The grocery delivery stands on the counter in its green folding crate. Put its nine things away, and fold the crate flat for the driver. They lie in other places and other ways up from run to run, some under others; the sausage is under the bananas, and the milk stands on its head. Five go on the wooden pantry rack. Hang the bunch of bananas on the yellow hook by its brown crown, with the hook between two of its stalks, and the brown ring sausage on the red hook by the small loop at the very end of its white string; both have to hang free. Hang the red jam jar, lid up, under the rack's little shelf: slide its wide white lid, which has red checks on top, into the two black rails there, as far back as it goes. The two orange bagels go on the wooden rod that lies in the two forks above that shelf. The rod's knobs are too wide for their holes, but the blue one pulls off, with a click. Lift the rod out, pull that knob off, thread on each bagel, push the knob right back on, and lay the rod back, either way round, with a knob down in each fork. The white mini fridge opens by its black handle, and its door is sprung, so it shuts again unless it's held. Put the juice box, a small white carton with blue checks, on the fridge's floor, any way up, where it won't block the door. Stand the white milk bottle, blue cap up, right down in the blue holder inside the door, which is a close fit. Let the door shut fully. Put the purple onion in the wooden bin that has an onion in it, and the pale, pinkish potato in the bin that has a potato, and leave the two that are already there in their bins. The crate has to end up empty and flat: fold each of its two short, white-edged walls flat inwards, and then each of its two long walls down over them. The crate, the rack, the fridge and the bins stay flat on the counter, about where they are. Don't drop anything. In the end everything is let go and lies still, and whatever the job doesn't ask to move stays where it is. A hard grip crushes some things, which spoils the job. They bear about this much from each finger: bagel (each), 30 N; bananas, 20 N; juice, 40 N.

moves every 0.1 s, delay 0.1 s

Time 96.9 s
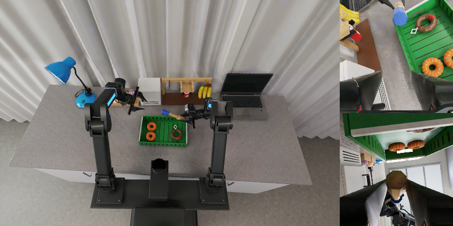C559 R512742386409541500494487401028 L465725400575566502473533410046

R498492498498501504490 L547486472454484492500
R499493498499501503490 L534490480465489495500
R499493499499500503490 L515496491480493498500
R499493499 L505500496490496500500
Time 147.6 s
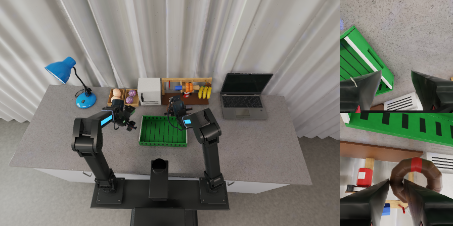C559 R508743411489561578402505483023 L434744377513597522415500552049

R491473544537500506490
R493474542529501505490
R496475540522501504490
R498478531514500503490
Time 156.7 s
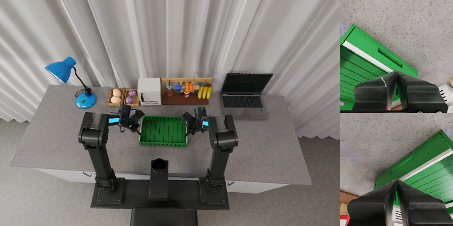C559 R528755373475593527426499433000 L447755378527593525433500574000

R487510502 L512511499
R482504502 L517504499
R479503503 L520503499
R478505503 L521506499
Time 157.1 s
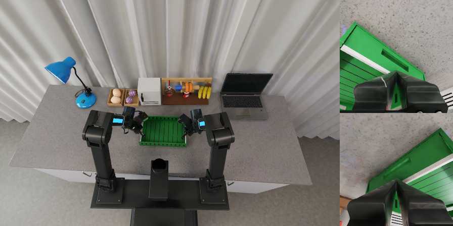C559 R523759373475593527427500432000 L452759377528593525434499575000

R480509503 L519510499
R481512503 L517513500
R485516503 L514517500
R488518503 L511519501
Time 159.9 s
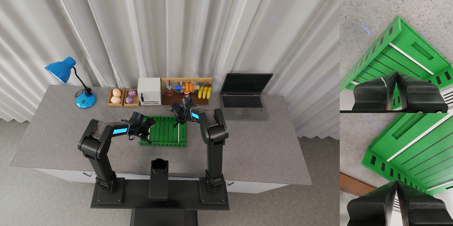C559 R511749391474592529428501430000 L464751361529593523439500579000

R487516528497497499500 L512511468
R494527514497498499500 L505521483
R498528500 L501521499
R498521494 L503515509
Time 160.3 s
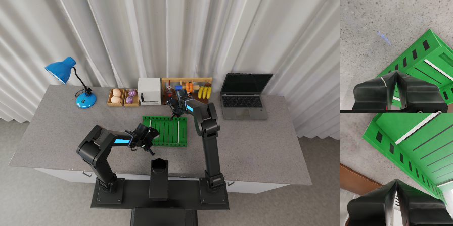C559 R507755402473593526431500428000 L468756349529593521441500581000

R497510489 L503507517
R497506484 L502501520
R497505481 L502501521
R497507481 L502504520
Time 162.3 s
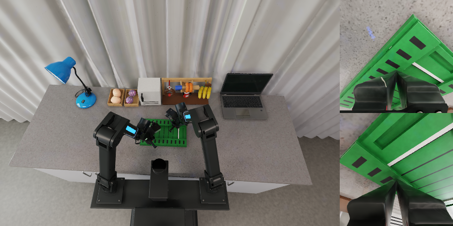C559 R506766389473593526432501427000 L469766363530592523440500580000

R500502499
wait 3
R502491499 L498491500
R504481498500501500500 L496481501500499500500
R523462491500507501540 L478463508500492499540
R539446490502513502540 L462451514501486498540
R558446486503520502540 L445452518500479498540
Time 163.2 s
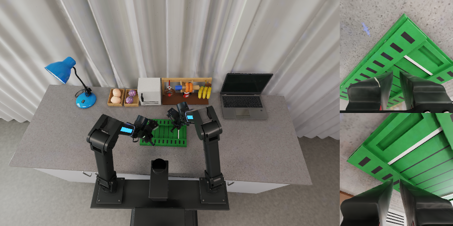C559 R511758385475593526428500430020 L464757366528592526435499576020

R565454480503522502530 L437458517499476498529
R568464477502523502517 L434466519500475498516
R568469478503523502507 L436471520501476497506
R552478483503518502500 L451480515501481497500
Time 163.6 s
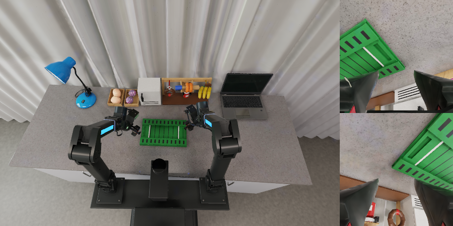C559 R536742378482592536411501454058 L439742374519591536414498552059

R537485487502513502500 L465486511501486497500
R517490494502506502500 L485492505500493498500
R505492499 L496495502501497498500
R498493502 L502497500
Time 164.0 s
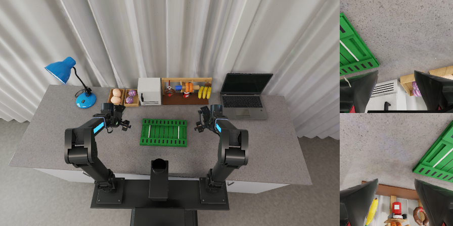C559 R549739373488591539405500469059 L426739377515591539407499537059

R499493502 L502497501
R499494502 L502496502
R499494502 L502496502
R499495502 L502496502
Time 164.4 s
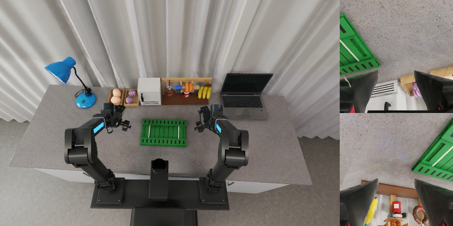C559 R548738373487591539405500468059 L426739377515591539407500537059

R500497501 L501497501
R500498501
hold
hold
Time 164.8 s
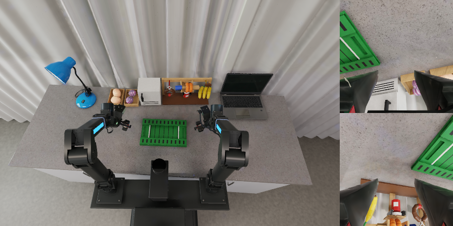C559 R548738374486591540405500468059 L426738377516591540407500537059

hold
hold
hold
hold
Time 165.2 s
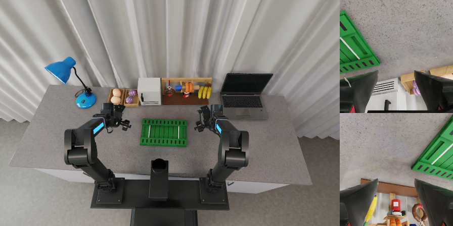C559 R548738374486591540405500468059 L426738377516590540407500537059

hold
hold
hold
hold
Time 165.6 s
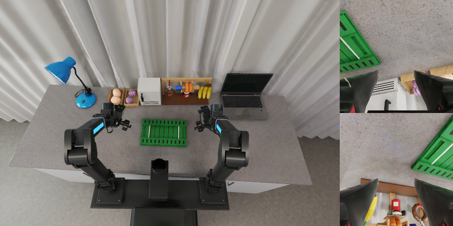C559 R548737374486591540405500468059 L426738377516590540407500537059

hold
hold
hold
hold
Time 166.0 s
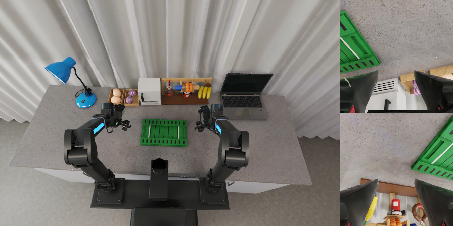C559 R548737374486591540405500468059 L426738377516590540407500537059

done
